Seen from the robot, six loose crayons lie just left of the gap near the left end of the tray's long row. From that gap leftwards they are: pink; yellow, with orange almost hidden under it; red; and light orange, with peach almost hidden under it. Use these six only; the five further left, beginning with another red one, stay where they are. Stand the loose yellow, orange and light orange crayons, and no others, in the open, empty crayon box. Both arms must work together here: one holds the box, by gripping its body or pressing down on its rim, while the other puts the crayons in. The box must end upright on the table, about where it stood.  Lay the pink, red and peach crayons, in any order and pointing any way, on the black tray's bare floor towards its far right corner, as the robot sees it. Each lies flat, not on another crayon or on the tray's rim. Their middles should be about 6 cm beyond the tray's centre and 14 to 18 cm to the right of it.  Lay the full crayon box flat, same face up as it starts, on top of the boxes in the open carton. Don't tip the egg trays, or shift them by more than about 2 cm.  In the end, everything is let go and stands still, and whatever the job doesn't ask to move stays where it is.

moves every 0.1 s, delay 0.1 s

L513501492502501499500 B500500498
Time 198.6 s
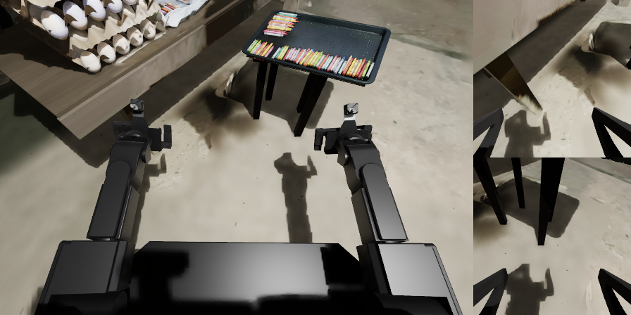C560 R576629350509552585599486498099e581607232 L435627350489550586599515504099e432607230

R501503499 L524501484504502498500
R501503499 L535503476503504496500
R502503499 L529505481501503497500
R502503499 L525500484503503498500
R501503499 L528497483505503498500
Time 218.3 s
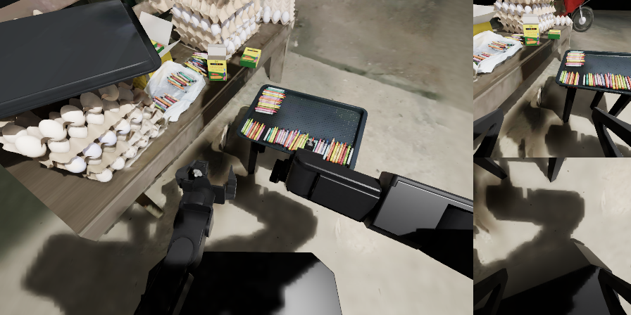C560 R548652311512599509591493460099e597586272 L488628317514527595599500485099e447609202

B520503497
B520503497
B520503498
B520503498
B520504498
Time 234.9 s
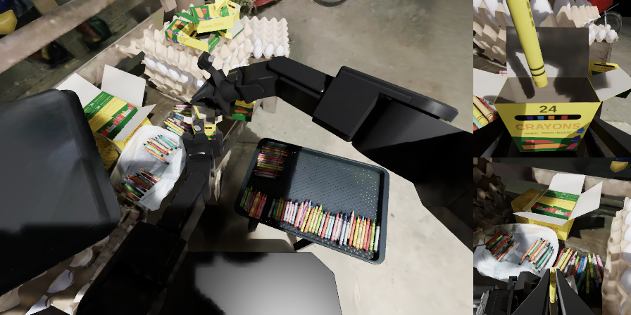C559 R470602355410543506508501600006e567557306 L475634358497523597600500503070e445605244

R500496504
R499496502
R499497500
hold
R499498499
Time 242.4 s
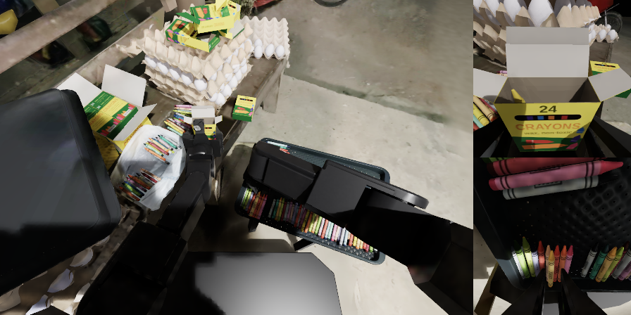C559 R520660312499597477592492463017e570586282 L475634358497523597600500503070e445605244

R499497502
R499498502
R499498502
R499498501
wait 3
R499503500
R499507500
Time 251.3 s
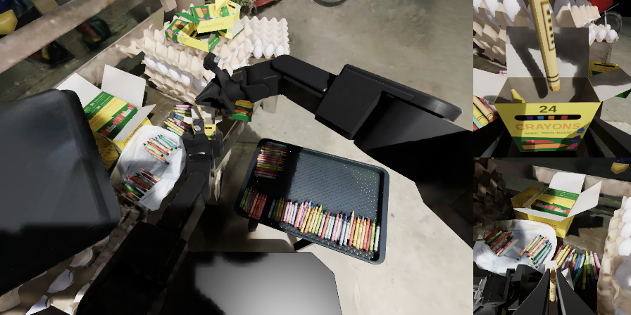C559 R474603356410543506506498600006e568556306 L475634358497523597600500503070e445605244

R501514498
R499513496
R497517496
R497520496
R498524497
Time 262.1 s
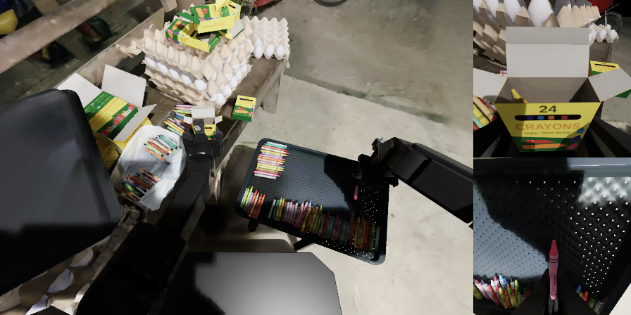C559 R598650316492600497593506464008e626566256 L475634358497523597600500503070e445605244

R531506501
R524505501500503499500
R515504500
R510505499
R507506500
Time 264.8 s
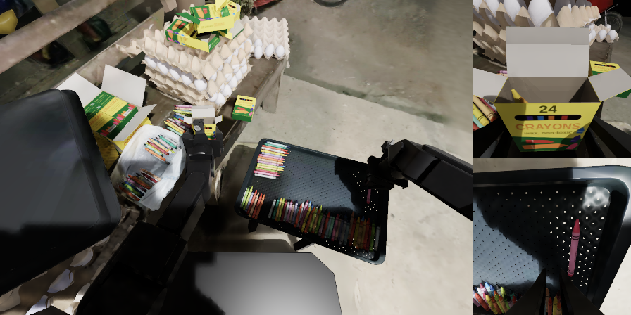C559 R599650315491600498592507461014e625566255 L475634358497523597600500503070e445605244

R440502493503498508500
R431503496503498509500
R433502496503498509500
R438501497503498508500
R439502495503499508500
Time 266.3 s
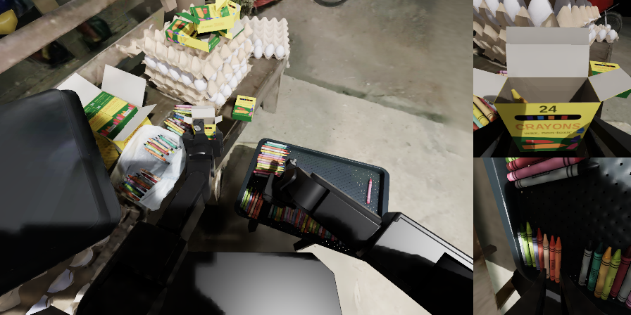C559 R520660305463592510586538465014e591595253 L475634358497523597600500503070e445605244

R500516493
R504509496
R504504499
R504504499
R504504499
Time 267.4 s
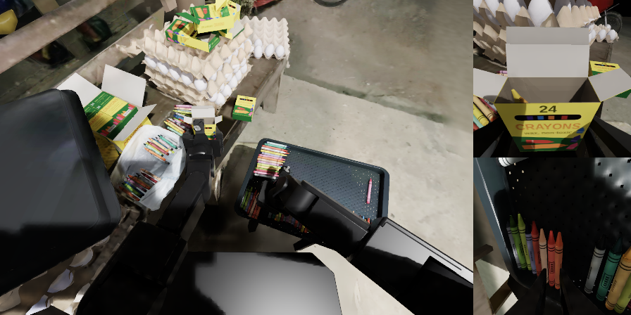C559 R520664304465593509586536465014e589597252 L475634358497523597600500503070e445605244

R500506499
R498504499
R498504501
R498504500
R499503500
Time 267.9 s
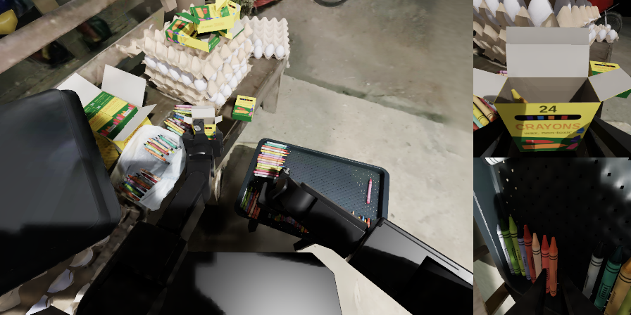C559 R521667303465593509587536465014e588597252 L475634358497523597600500503070e445605244

R499501500
R500501499
R501501499
R502502498
R503502498499501500495
R503503498499501500495
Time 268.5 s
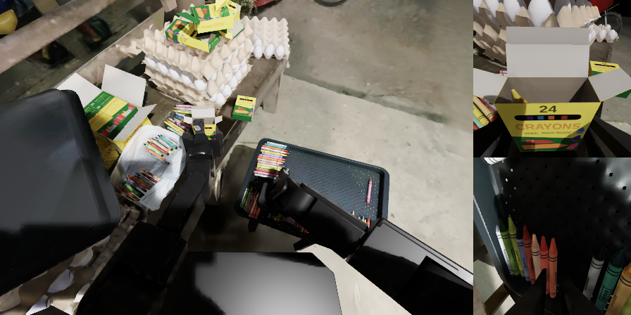C559 R520667304465593510587537466012e588597252 L475634358497523597600500503070e445605244

R504503498499501500495
R505504497499501499495
R505504497499501499495
R505504497499501499495
R505504497498501499495
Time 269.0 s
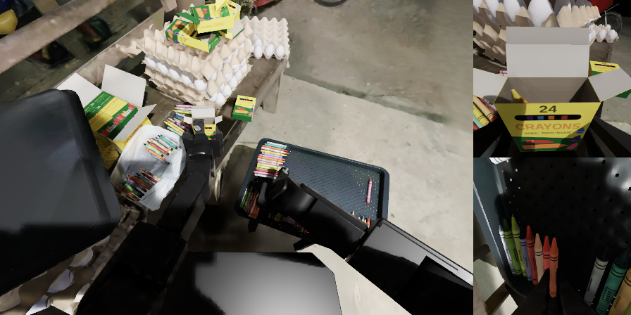C559 R520667304464593510587537466007e588597252 L475634358497523597600500503070e445605244

R505504497498501499506
R505504498
R505504498
R505504498
R505504498
R506502499
R507500501500502499500
R508496506
R507492508501502499500
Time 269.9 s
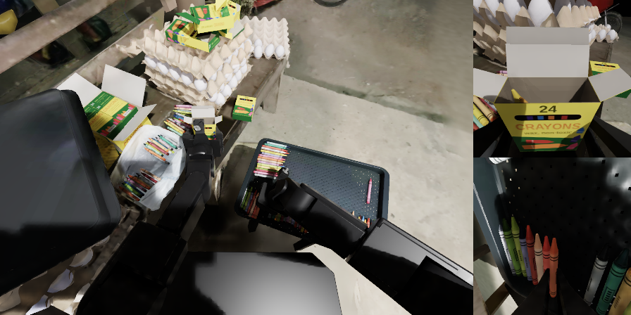C559 R520667304464593510587537466007e588597253 L475634358497523597600500503070e445605244

R507491506498501492500
R506491502494501484500
R501491502493500482500
R494492500493499484500
R493496503496498490500
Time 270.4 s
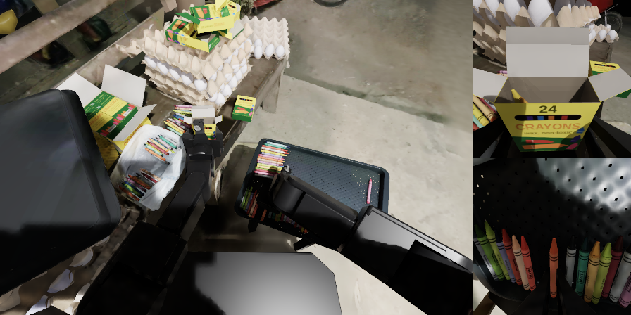C559 R524665302491600498592507461007e584595261 L475634358497523597600500503070e445605244

R495499504499499496500
R500501503
hold
R498498502
R497497502
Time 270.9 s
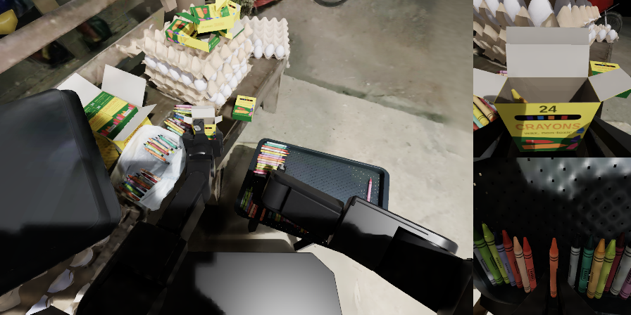C559 R524665302494600497592504461007e581594266 L475634358497523597600500503070e445605244

R497497502
R497497502
R498498502
R499498501
hold
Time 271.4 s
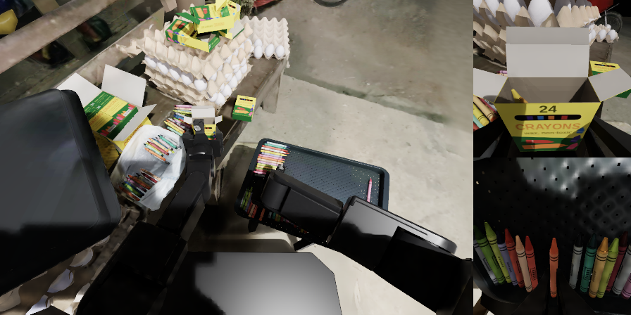C559 R524665302494600497592505461007e580594266 L475634358497523597600500503070e445605244

hold
R500499501500500500514
R500499501500500500506
hold
hold
hold
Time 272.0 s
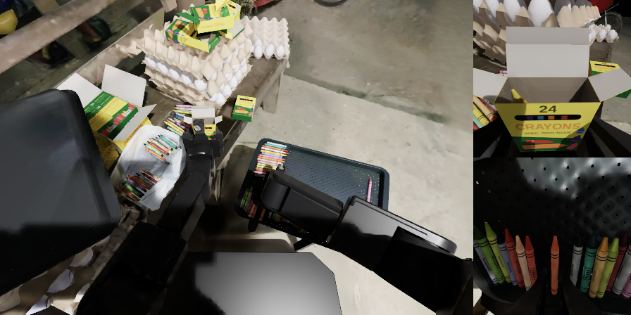C559 R524665302494600497592505461013e580593267 L475634358497523597600500503070e445605244

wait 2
R500487501499500500500
R499474502
R512472516498498499505
R528477527495498497505
R546486532494501494500
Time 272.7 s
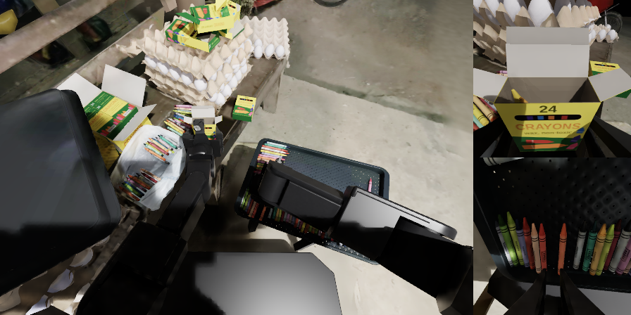C559 R524655306494599491593502463017e581589273 L475634358497523597600500503070e445605244

R547492529493502493500
R526504511493502494500
R509511501495502495500
R488518487496502498500
R472521479497501500500
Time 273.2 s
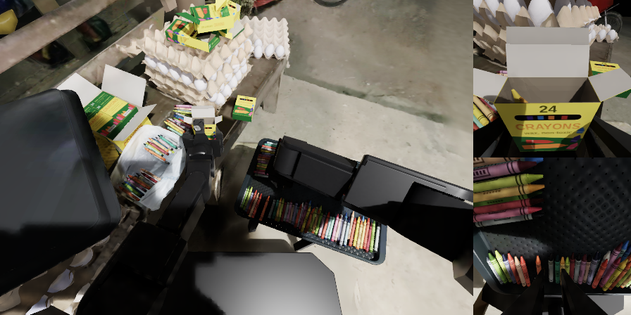C559 R534655315502599486592492461017e584582282 L475634358497523597600500503070e445605244

R472522477497500501500
R485521482497501500500
R501513494
R504506498
R503503497
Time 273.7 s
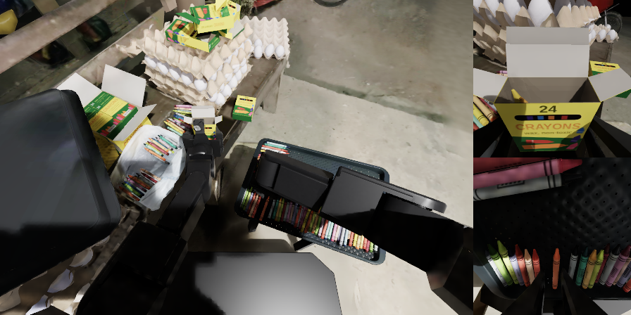C559 R525661309501599483592492462017e576586280 L475634358497523597600500503070e445605244

R502503497
R502503497
R502503497
R501503497
R501502498
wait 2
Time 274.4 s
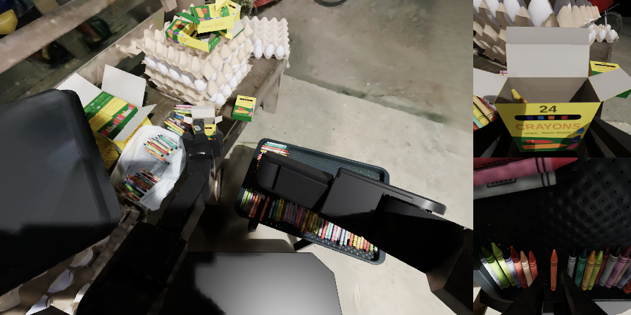C559 R526662308501598482592492461017e576587279 L475634358497523597600500503070e445605244

hold
R501503501
R502505502
R503505501
R503506500
R501507500
R501505499
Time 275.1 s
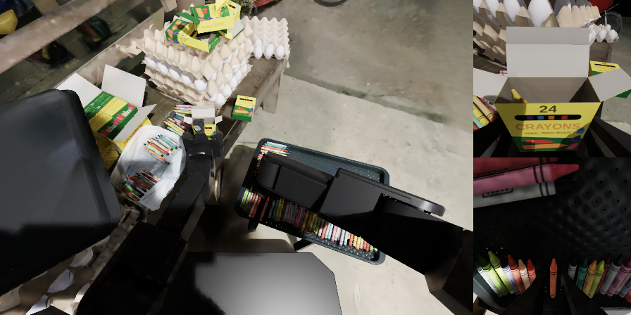C559 R527665309501599483592492461017e576587279 L475634358497523597600500503070e445605244

R500503499
R501503500
R500502499
hold
hold
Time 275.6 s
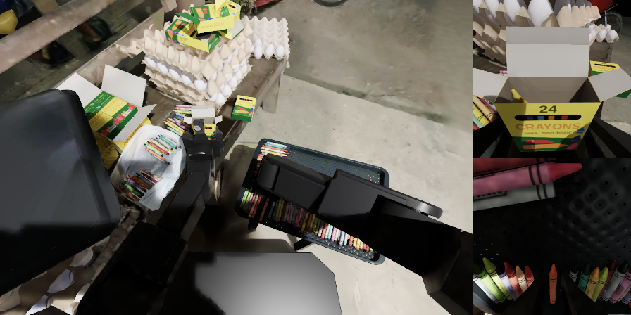C559 R527667309501598483592492461017e575588278 L475634358497523597600500503070e445605244

hold
R500500500500500500495
R500499500500500500495
R500499500500500500493
R499499500500500501495
R499499500500500501495
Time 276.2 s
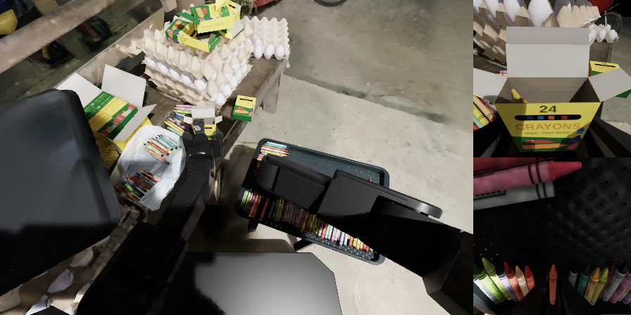C559 R527667309501598483592492461007e575588278 L475634358497523597600500503070e445605244

R500500499500500500495
R500500499500500500495
R500499500500499500495
R500499499500500500506
hold
hold
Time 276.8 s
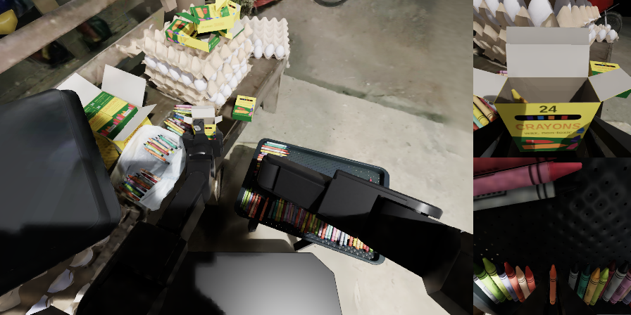C559 R527667309501598483592492461006e575588278 L475634358497523597600500503070e445605244

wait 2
R502498501
R503496503
R504492508501500500500
R504489513503500500500
R505482518504500500500
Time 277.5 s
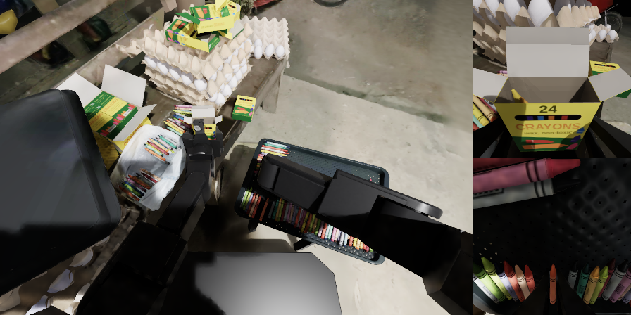C559 R526666309501598482592492461006e577587278 L475634358497523597600500503070e445605244

R509478522505501500500
R515471525509491504500
R517466523511482508500
R511461526513479509500
R497458531515479510500
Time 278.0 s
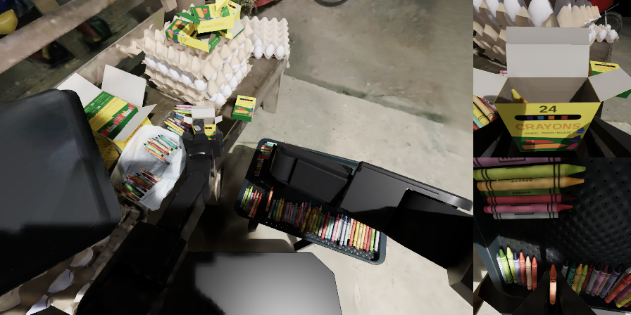C559 R532654318494600494597505477006e586581281 L475634358497523597600500503070e445605244

R482456533516479510500
R479456533516479510500
R481457533516480510500
R488458535517482509500
R487457535517482509500
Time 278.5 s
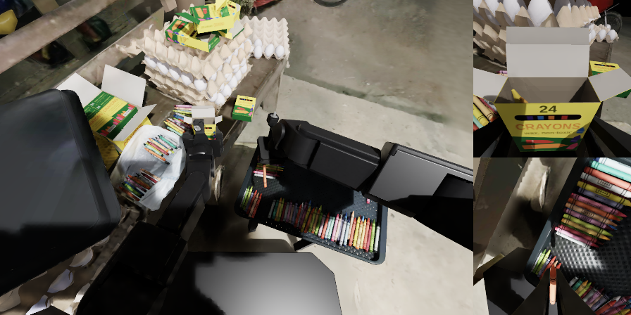C559 R519634333470594515594526523006e594572286 L475634358497523597600500503070e445605244

R485456535516481509500
R485455537516482509500
R488456539516484509500
R490460539515484509500
R493462540515485508500
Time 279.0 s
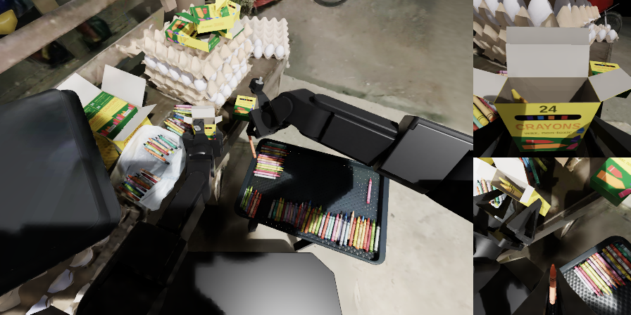C559 R507615345447581523573531561006e596564291 L475634358497523597600500503070e445605244

R491463538514486508500
R487464535514485509500
R482468528514484509500
R474471521514484509500
R469476512514483509500
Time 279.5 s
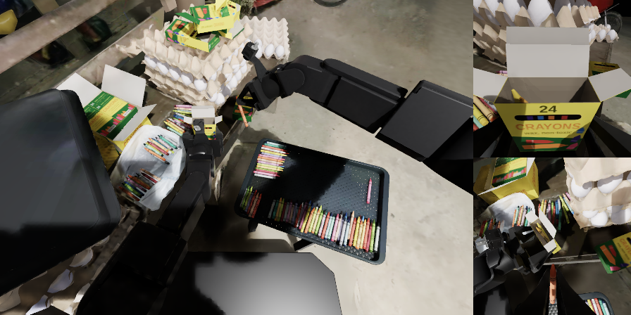C559 R498599356426563521544523587006e592556298 L475634358497523597600500503070e445605244

R468480507514483508500
R467486503514484508500
R465489500513483508500
R469500498510486506500
R473508500509490504500
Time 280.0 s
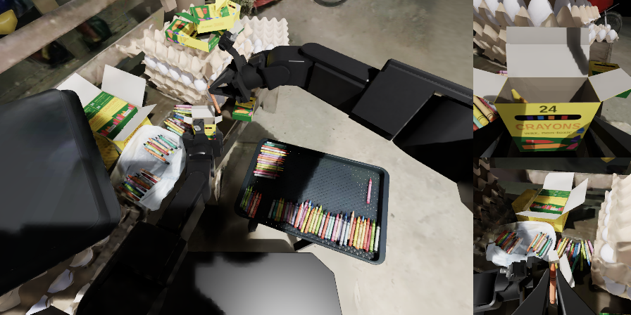C559 R478592354410543507509502600006e580553304 L475634358497523597600500503070e445605244

R485515501505495501500
R493517505
R498517506
R498518506
R498512503
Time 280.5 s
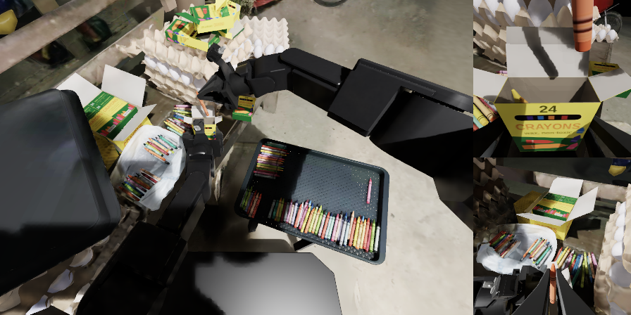C559 R475599356410542506507499600006e573554306 L475634358497523597600500503070e445605244

R499507501
R500502501
R500502501
R500502501
hold
hold
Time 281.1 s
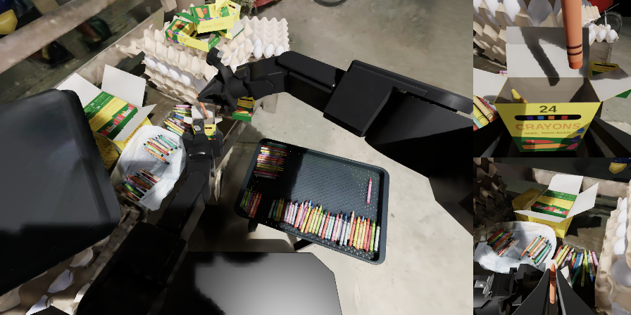C559 R475600356410543506507500600006e571554306 L475634358497523597600500503070e445605244

hold
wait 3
R500503499
R499505499
R499507500
R499508500
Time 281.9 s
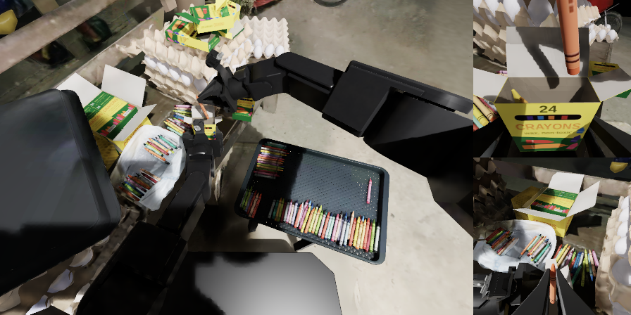C559 R474602356410543506506499600006e570554306 L475634358497523597600500503070e445605244

R500508499
R501509499
R501510498
R501510498
R500509498
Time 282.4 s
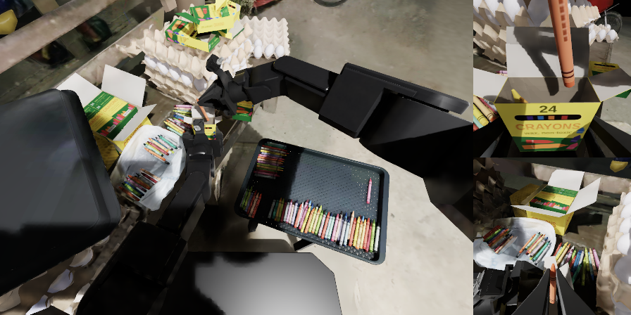C559 R474605356410543506507499600006e569554306 L475634358497523597600500503070e445605244

R500509499
R500509499
R500509499
R501509499
R500510498
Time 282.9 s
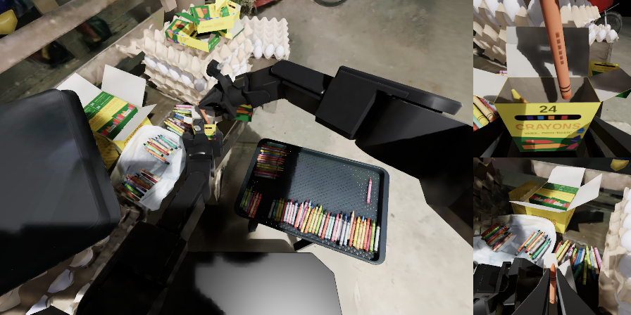C559 R474608356410543506507499600006e566555306 L475634358497523597600500503070e445605244

R500513498
R500517499
R501520499
R501521500
R502519500
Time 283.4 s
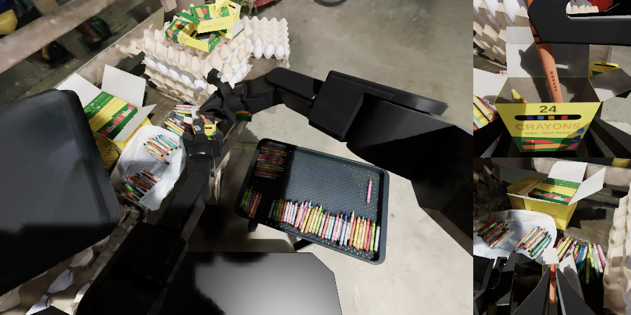C559 R474615356410543506506499600006e562556306 L475634358497523597600500503070e445605244

R502516500
R502510500
R502506499
R501502499
R501502499
